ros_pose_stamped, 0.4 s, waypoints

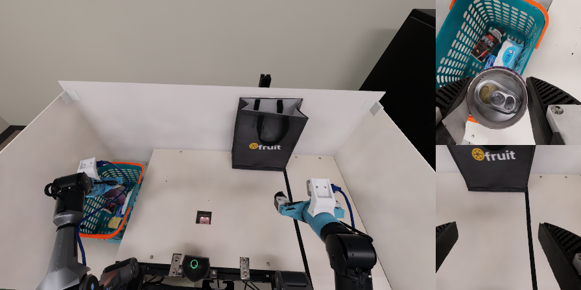R 205 -286 334, 76 1 -65, 1 -100 0, 94. L 253 405 225, 41 21 -89, 42 -91 -2, 57. Camera -66 -39 886, 65 3 -76, 5 -100 1
right_pose: {position: {x: 0.2052, y: -0.2857, z: 0.3339}, orientation: {x: -0.909, y: -0.007, z: -0.417, w: 0.001}}
right_gripper: {position: 0.0938}
left_pose: {position: {x: 0.2530, y: 0.4047, z: 0.2251}, orientation: {x: -0.949, y: -0.204, z: -0.231, w: 0.062}}
left_gripper: {position: 0.0573}

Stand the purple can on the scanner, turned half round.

left_pose: {position: {x: 0.2525, y: 0.2978, z: 0.2230}, orientation: {x: -0.968, y: 0.046, z: -0.245, w: 0.001}}
left_gripper: {position: 0.0512}
